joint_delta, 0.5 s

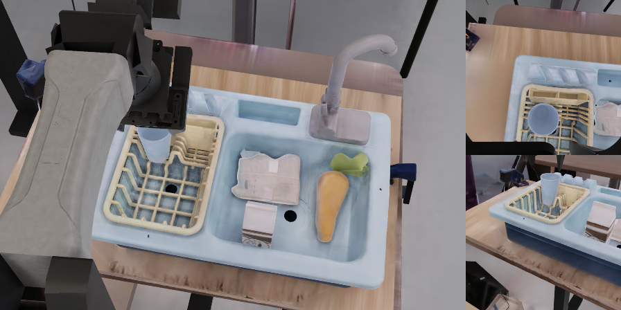R joints 7 104 100 -59 0 1, 400 46 161, 46 5 -89, 10 -99 0, 65. Camera 8 -143 786, 51 10 -85, 19 -98 0

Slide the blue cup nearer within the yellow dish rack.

R493522465561480500499
